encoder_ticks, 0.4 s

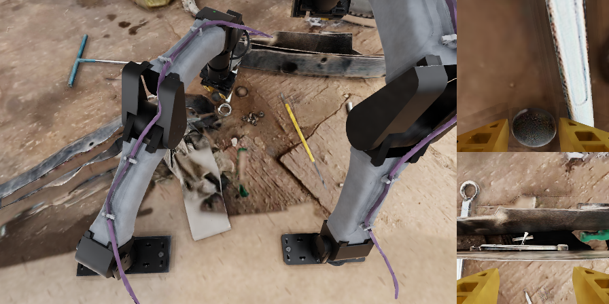R joints 4 128 135 -66 6 9, 541 -220 221, 53 -7 -85, -12 -99 1, 51. L joints -27 157 144 -76 -3 3, 469 14 13, 5 4 -100, -49 -87 -6, 34. Camera 59 4 584, 33 -3 -94, -3 -100 2
2089,3502,3589,1299,2116,2151,51,1742,3835,3692,1183,2014,2079,34

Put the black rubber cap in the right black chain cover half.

2089,3502,3589,1299,2116,2151,53,1771,3693,3484,1310,2073,2097,29
